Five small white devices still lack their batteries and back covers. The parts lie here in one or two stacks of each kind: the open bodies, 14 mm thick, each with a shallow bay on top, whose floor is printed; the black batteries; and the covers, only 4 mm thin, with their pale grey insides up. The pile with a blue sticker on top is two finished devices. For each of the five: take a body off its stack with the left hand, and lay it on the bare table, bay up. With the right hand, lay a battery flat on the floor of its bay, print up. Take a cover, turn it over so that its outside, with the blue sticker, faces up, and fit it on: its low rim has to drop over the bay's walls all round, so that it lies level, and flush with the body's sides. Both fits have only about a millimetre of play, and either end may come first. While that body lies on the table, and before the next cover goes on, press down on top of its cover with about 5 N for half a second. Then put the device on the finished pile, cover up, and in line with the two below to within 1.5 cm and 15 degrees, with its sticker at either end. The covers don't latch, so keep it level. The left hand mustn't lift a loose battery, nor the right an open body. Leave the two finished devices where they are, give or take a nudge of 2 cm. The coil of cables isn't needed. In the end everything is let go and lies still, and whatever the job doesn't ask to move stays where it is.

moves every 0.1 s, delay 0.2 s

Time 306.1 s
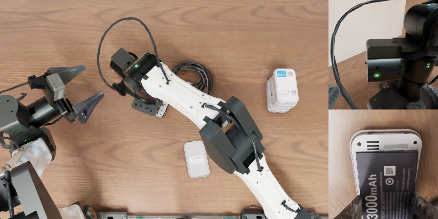C571 R489717332506599508540490591047 L456667329582501557557498418075

R499498501500500500510
R499498501
hold
hold
hold
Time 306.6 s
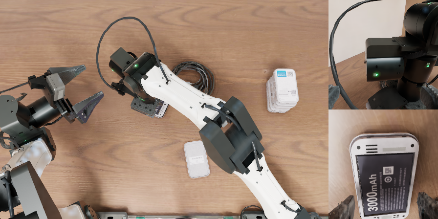C571 R489717333505599509540490591061 L456667329582501557557498418075

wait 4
R499491501502500502500
R497482502503500504500
R497471503505500505500
R496460504506500507500
R504455493506507509513
R511452482505514510513
R524462464503525511506
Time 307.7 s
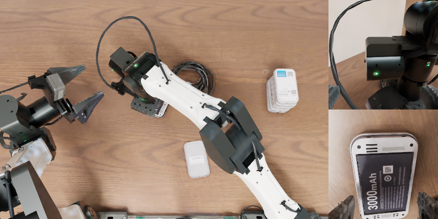C571 R489714332504599510541489590068 L456667329582501557557498418075

R530475452501534513500
R536486443497539513500
R537489441496543514500
R536490442495544514500
R536490442495545514500
